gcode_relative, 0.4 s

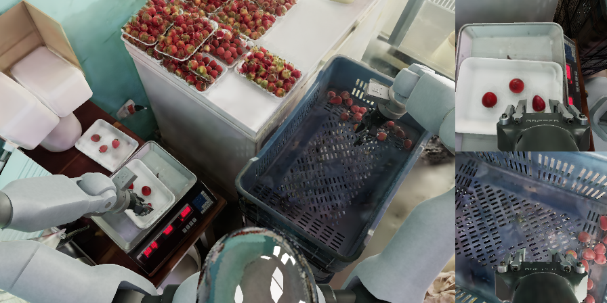R 526 -366 232, 4 20 -98, 96 -28 -2, 43. L 339 300 142, 21 -22 -95, -67 -74 2, 43. Camera -30 22 1277, 44 2 -90, 0 -100 -2

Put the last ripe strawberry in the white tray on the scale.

T1 G91 G1 X0.0 Y0.0 Z0.0 A0.0 B0.0 C0.0 S44.2
T2 G91 G1 X-3.9 Y5.0 Z27.6 A-0.1 B-0.1 C0.0 S43.6
